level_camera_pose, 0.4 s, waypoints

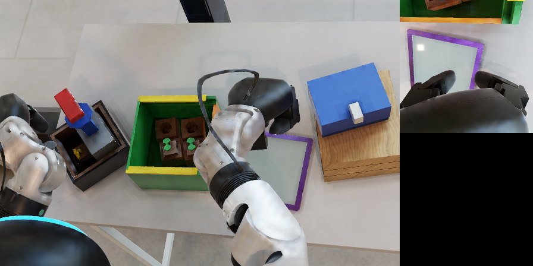R -90 820 386, -3 98 -17, 10 17 98, 27, tips -20 70 129, -21 102 123, -51 43 53. L -418 748 378, 23 96 12, -52 2 85, 26, tips 20 64 126, 15 91 124, 47 33 51. Camera 854, -20 88 42, 97 23 0
R478705346497598483510517598027t500500500i500500500m500500500 L396687345523596512448502585026t500500500i500500500m500500500

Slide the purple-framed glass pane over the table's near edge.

R478705346498598483510518598033 L396687344523597512448502585032
